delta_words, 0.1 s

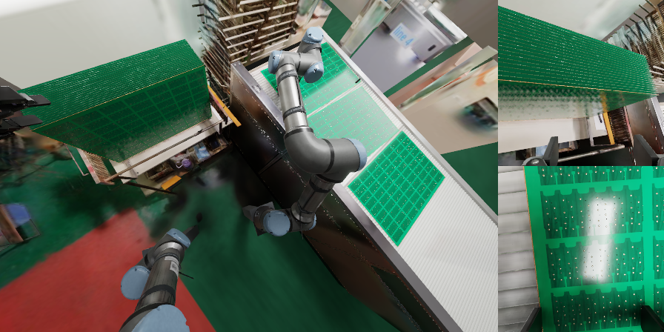R 331 673 646, 3 100 2, 85 -4 53, 88. L -432 354 204, 20 67 72, 73 -59 35, 71. Camera 674, 16 96 25, 99 -16 0

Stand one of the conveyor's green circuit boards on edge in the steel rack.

R right 3 up 1 away 1 tipaway 0 L right 2 up 2 away 5 tipaway 1 tipright 1 close 1
